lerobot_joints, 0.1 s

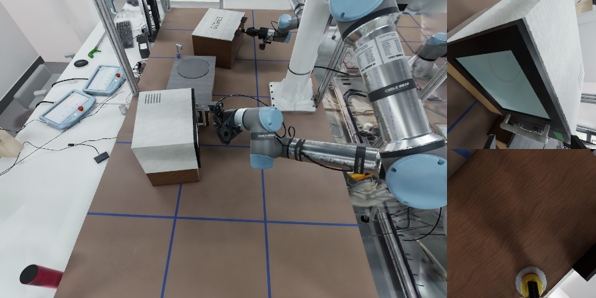R joints -13 -92 122 -187 25 65, 305 -456 186, 97 -23 0, 16 69 70, 0. L joints -55 -69 -113 -175 -103 237, 452 493 316, 66 -49 -57, 46 -34 82, 87. Camera 380 1125 1014, 2 -57 -82, -100 -4 0
{"right_j1.pos": -12.7, "right_j2.pos": -92.2, "right_j3.pos": 122.2, "right_j4.pos": -186.9, "right_j5.pos": 24.7, "right_j6.pos": 64.6, "right_grip.pos": 0, "left_j1.pos": -55.4, "left_j2.pos": -68.8, "left_j3.pos": -113.3, "left_j4.pos": -175.0, "left_j5.pos": -102.6, "left_j6.pos": 236.8, "left_grip.pos": 99}

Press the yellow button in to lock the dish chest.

{"right_j1.pos": -10.6, "right_j2.pos": -92.9, "right_j3.pos": 122.3, "right_j4.pos": -184.5, "right_j5.pos": 23.0, "right_j6.pos": 62.7, "right_grip.pos": 0, "left_j1.pos": -55.4, "left_j2.pos": -68.8, "left_j3.pos": -113.3, "left_j4.pos": -175.0, "left_j5.pos": -102.6, "left_j6.pos": 236.8, "left_grip.pos": 100}
